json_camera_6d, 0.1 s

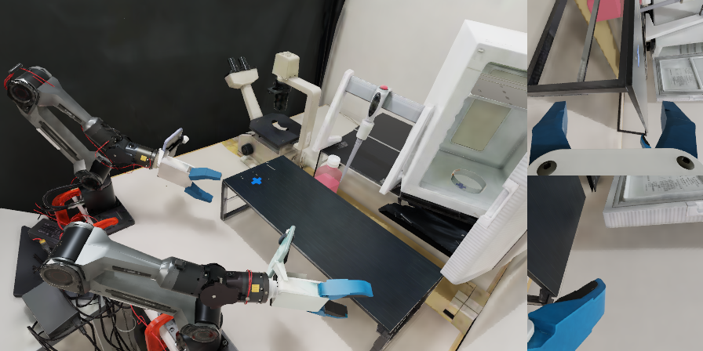R 186 262 687, 97 11 21, 22 -71 -67, 91. L -144 37 990, 94 31 16, 33 -65 -69, 90. Camera 793, 12 -78 -61
{"right": {"position": [0.186, 0.262, 0.687], "rotation": [-0.075, -0.698, 0.712, 0.222, -0.708, -0.670], "gripper": 0.091}, "left": {"position": [-0.144, 0.037, 0.990], "rotation": [0.106, -0.699, 0.708, 0.334, -0.646, -0.687], "gripper": 0.090}}

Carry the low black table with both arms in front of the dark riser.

{"right": {"position": [0.187, 0.266, 0.700], "rotation": [-0.116, -0.645, 0.755, 0.265, -0.753, -0.602], "gripper": 0.090}, "left": {"position": [-0.129, 0.034, 0.973], "rotation": [0.111, -0.644, 0.757, 0.309, -0.701, -0.642], "gripper": 0.090}}
